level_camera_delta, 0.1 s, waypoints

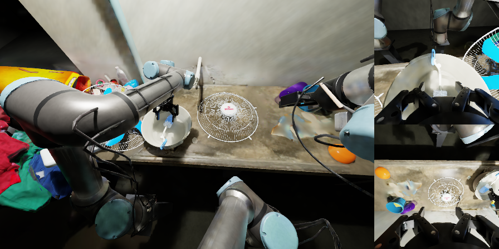R 340 351 275, 2 88 47, -100 -2 7, 88. L -157 639 411, -12 77 -63, -98 0 19, 87. Camera 772, -4 86 51, 100 5 0

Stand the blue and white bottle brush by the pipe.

L498511490502500499475
